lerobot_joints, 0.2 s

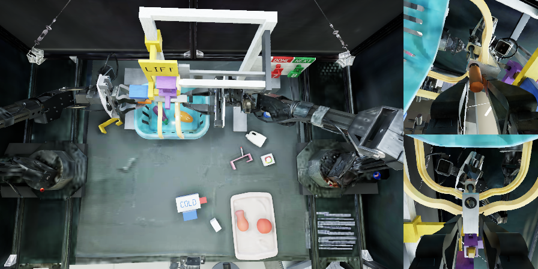R joints -36 10 34 -44 -54 28, 192 11 235, 2 100 0, -100 2 -2, 20. L joints 62 0 55 -112 73 36, 196 155 208, -1 -100 -1, 39 -1 92, 16. Camera 1 -1 899, 14 -3 -99, 0 -100 3
{"right_j1.pos": -35.8, "right_j2.pos": 10.1, "right_j3.pos": 33.6, "right_j4.pos": -43.5, "right_j5.pos": -53.6, "right_j6.pos": 28.1, "right_grip.pos": 33, "left_j1.pos": 62.0, "left_j2.pos": 0.4, "left_j3.pos": 55.3, "left_j4.pos": -112.4, "left_j5.pos": 73.3, "left_j6.pos": 36.1, "left_grip.pos": 26}

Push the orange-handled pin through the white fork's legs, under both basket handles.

{"right_j1.pos": -35.2, "right_j2.pos": 10.7, "right_j3.pos": 32.5, "right_j4.pos": -43.3, "right_j5.pos": -52.9, "right_j6.pos": 28.6, "right_grip.pos": 16, "left_j1.pos": 62.0, "left_j2.pos": 0.4, "left_j3.pos": 55.3, "left_j4.pos": -112.4, "left_j5.pos": 73.3, "left_j6.pos": 36.1, "left_grip.pos": 0}
